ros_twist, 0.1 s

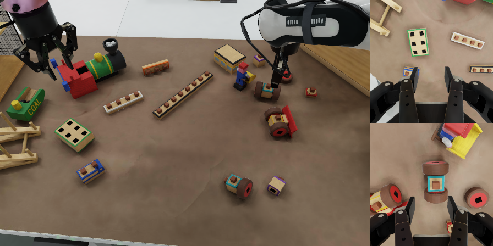R 648 -193 90, -1 -2 -100, 97 -23 0, 53. L 480 355 251, 0 0 -100, 80 -60 0, 45. Camera -7 -2 703, 61 9 -79, 9 -100 -4

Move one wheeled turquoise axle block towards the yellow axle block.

right_twist: {linear: {x: -0.002, y: -0.003, z: 0.001}, angular: {x: 0.00, y: 0.03, z: 0.00}}
right_gripper: {position: 0.054}
left_twist: {linear: {x: 0.000, y: 0.000, z: 0.000}, angular: {x: 0.00, y: 0.00, z: 0.00}}
left_gripper: {position: 0.045}
